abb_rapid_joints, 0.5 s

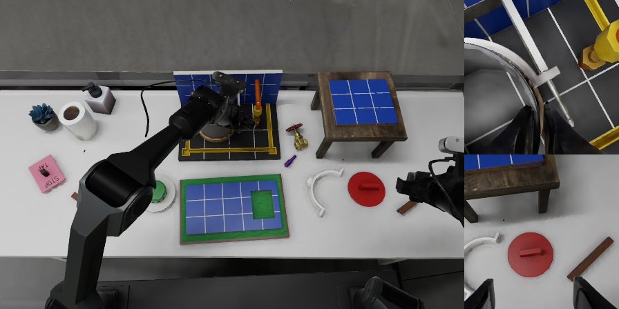R joints -31 47 -54 14 66 -21, 204 -358 281, 59 -10 -80, -17 -99 0, 49. L joints -36 129 -106 2 44 -8, 459 -1 94, 39 -21 -90, -47 -88 0, 9. Camera 3 5 849, 42 -1 -91, -2 -100 0
T_ROB_R: MoveAbsJ [-30.6,46.8,-54.0,13.9,66.0,-21.5], vmax, fine, tool0;
T_ROB_R: g_MoveTo 49.2;
T_ROB_L: MoveAbsJ [-36.1,129.5,-106.0,1.8,44.4,-7.6], vmax, fine, tool0;
T_ROB_L: g_MoveTo 9.3;

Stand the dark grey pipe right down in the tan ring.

T_ROB_R: MoveAbsJ [-27.5,50.6,-50.5,16.8,64.6,-1.8], vmax, fine, tool0;
T_ROB_R: g_MoveTo 40.0;
T_ROB_L: MoveAbsJ [-36.2,128.5,-107.1,2.2,47.1,-8.3], vmax, fine, tool0;
T_ROB_L: g_MoveTo 17.2;
